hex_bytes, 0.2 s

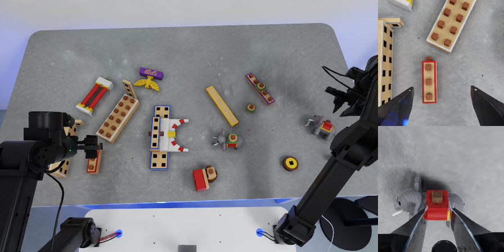R 517 747 382, -7 99 -7, 86 2 -51, 23. L -309 650 231, 0 91 42, 100 0 -1, 61. Camera 847, 0 91 41, 100 0 0

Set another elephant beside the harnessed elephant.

7F57FE82D800800800C038008008008008008004DB
